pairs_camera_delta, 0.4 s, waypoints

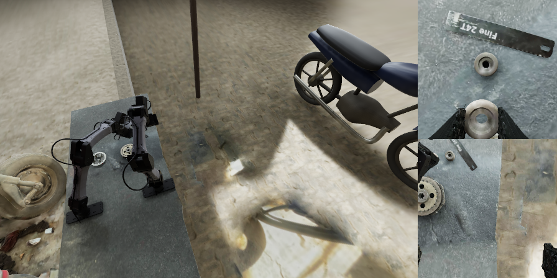R -372 -82 1227, -16 20 97, 93 -29 22, 94. L -557 -28 1469, 12 24 96, 95 24 -18, 26. Camera 1509, 0 -59 -81

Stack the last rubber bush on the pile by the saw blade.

R: position x=+0 y=+0 z=+0 | L: position x=+7 y=-15 z=+2 rotation rx=+3.4 ry=+0.9 rz=-0.3 grip=-5
